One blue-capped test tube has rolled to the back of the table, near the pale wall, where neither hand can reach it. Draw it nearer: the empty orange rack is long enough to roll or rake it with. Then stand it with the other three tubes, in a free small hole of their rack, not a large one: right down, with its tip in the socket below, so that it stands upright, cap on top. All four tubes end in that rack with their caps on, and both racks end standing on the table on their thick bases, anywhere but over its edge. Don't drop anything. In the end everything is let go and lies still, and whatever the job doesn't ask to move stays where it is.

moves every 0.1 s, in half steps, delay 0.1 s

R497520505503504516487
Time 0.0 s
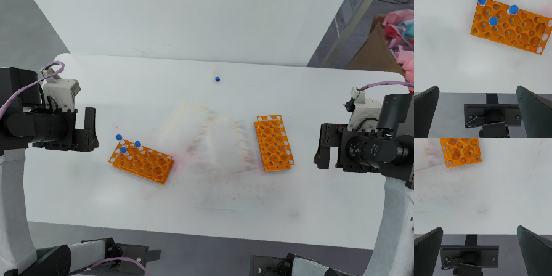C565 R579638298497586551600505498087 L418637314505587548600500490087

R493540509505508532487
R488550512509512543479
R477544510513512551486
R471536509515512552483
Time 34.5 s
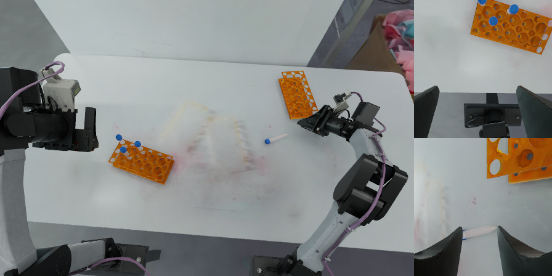C565 R591698358440542568568572514040 L418637314505588548600500490087

R485468496518468440500
R487470494516466440500
R487472494516466440500
R487472494516464442500
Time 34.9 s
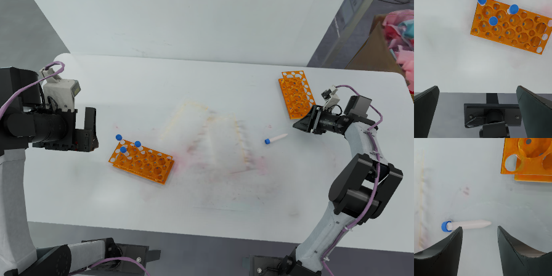C565 R588699357442555560580554528040 L418637314505588548600500490087

R486470492514464443500
R488470492513464445500
R488470492511464445500
R488470492511462447500
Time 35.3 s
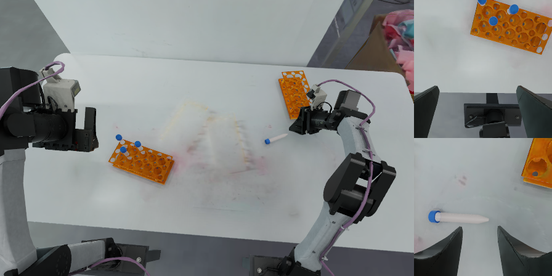C565 R585701355446567551583534543040 L418637314505588548600500490087

R488470492511460447500
R490468492510460450500
R490466490508458450500
R490466492508458452500
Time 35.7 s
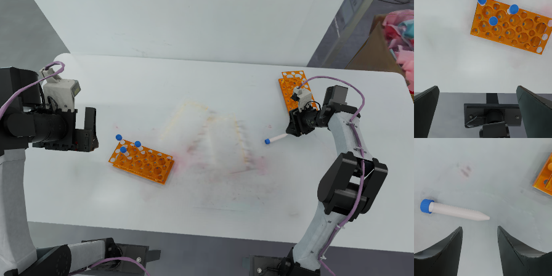C565 R582702354453578541579516559040 L418637314505588548600500490087

R490468492508456452500
R490470490506456454500
R492468487504456455500
R492468489505454457500
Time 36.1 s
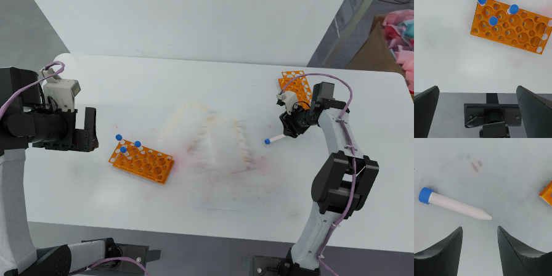C565 R580703353461587531566503575040 L418637314505588548600500490087

R492468489503454459500
R492468489501452459500
R492472489501452461500
R492476489499450462500
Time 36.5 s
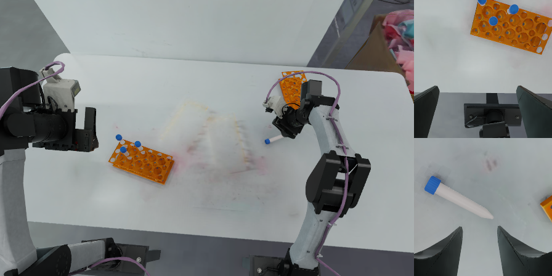C565 R578702352471593522547494588041 L418637314505588548600500490087

R491480485495450462500
R492480487494450465500
R492484489492450465500
R492492489490450465500
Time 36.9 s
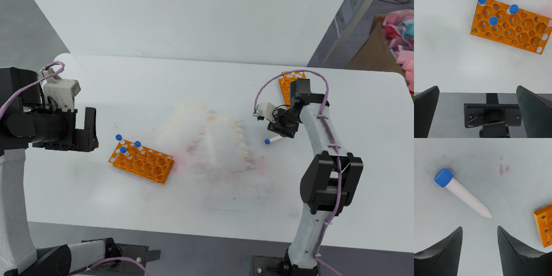C565 R575700351482597514524490597041 L418637314505588548600500490087

R492502487488450466500
R491510483486448466500
R493512481484448466500
R499508484485462474500
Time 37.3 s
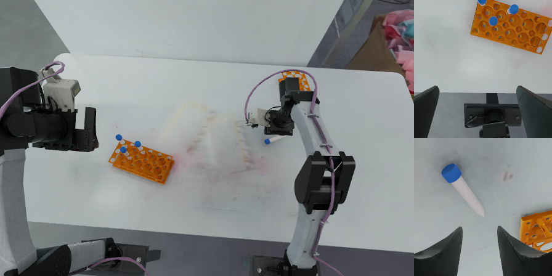C565 R573699352493599509499491600041 L418637314505588548600500490087

R499510482485462474500
R497510482485460472500
R497508482486468476500
R494510479483464474500
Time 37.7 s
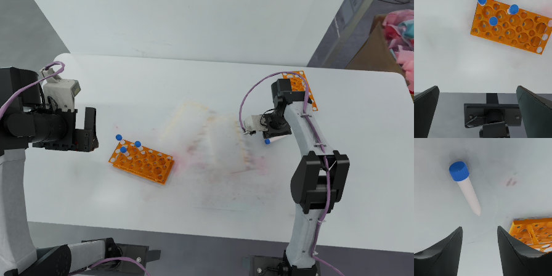C565 R571699351502600505481495598041 L418637314505588548600500490087

R496514478481460473500
R498512478484468476500
R500512478485478482500
R506514477488488488500
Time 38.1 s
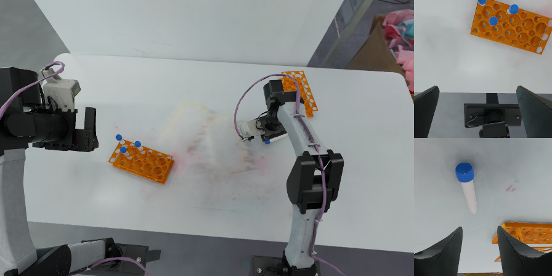C565 R569699352510599503467500594041 L418637314505588548600500490087

R508514476488492490500
R506516477488494492500
R506516475486494492500
R502514477489494496500
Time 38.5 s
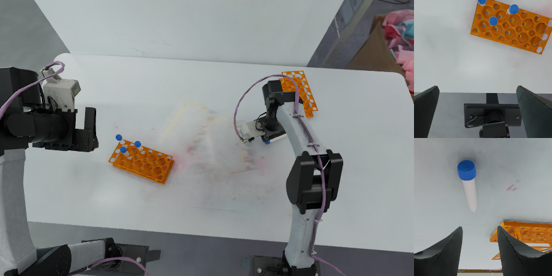C565 R570699351513599502464503593041 L418637314505588548600500490087

R500510486493496497500
R499506492
hold
hold
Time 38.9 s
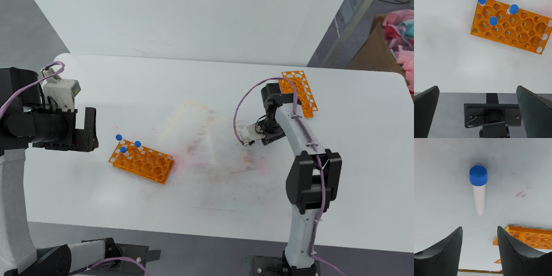C565 R570701349515599499462507592041 L418637314505588548600500490087

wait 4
R500520500
R500538500
R498546502
R499532504
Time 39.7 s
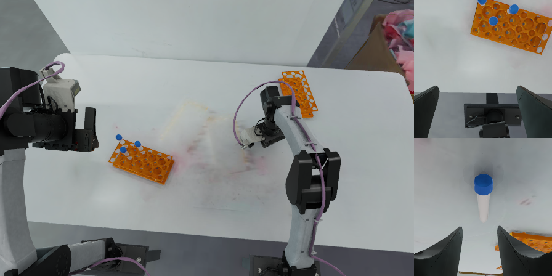C565 R570705348515599497462508592041 L418637314505588548600500490087

R499530504
R499530506
R497530507
R497530505500498500500
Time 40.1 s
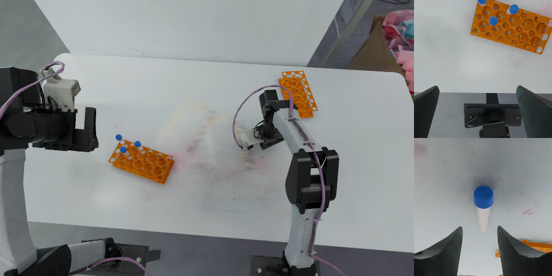C565 R570709348515599498462508592041 L418637314505588548600500490087

R497526507
R497524507
R499524506
R499524506
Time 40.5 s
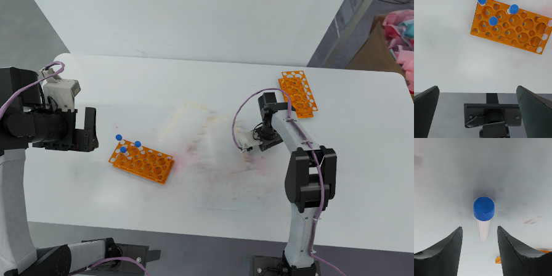C565 R570712348515599497462508592041 L418637314505588548600500490087

R499518506
R499514506
R499508506
R499508506
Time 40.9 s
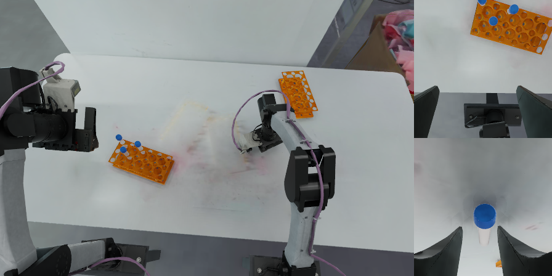C565 R570714347515599497462509592041 L418637314505588548600500490087

R499508506
R499506508
R499506504
R499504504
hold
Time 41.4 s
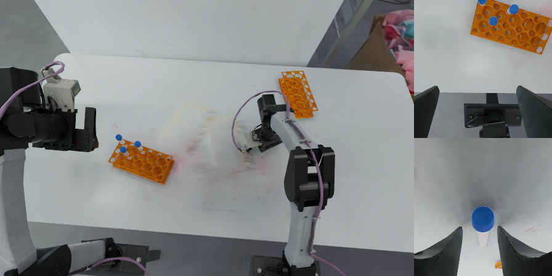C565 R570715348515599497462508592041 L418637314505588548600500490087

hold
hold
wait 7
R500498502502500500460
R500498502502500500460
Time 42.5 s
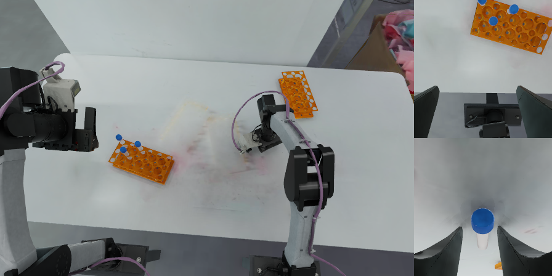C565 R570715348515599497462508592030 L418637314505588548600500490087

R500464500500500500482
R500430498498500500487
R470404493500502512487
R439394490504504524487
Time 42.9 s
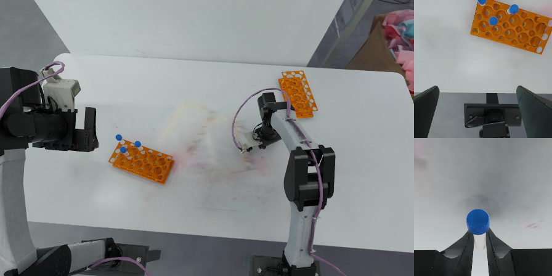C565 R570711347515599494461511592013 L418637314505588548600500490087

R415410480504508534490
R403420480507512541490
R409432479507514541490
R410438473501514542490
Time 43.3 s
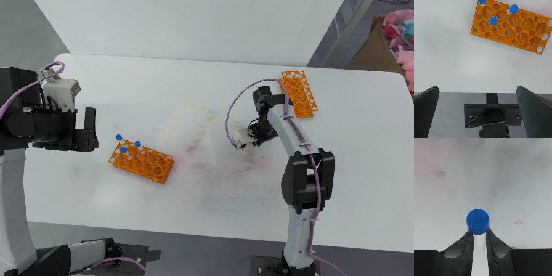C565 R559703344504600491460510591013 L418637314505588548600500490087

R407440469499514543490
R410438471501514542490
R405434470501516542490
R406434463499516543490
